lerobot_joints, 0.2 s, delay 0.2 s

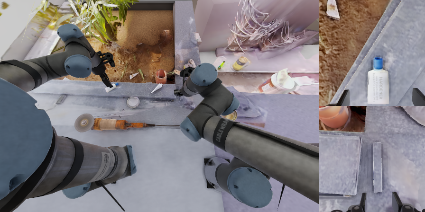R joints -44 -89 -135 -34 80 40, 426 -124 75, 26 2 -97, 7 -100 -1, 39. L joints -69 -98 -116 -56 90 78, 496 352 97, 0 0 -100, -84 -54 0, 87. Camera 116 4 648, 37 3 -93, 3 -100 -2
{"right_j1.pos": -44.0, "right_j2.pos": -89.4, "right_j3.pos": -135.1, "right_j4.pos": -33.9, "right_j5.pos": 80.2, "right_j6.pos": 40.3, "right_grip.pos": 45, "left_j1.pos": -69.2, "left_j2.pos": -97.5, "left_j3.pos": -116.4, "left_j4.pos": -56.1, "left_j5.pos": 90.2, "left_j6.pos": 78.1, "left_grip.pos": 100}

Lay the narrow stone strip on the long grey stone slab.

{"right_j1.pos": -44.8, "right_j2.pos": -94.6, "right_j3.pos": -136.1, "right_j4.pos": -27.7, "right_j5.pos": 80.4, "right_j6.pos": 39.5, "right_grip.pos": 39, "left_j1.pos": -69.2, "left_j2.pos": -97.5, "left_j3.pos": -116.4, "left_j4.pos": -56.1, "left_j5.pos": 90.2, "left_j6.pos": 78.1, "left_grip.pos": 100}
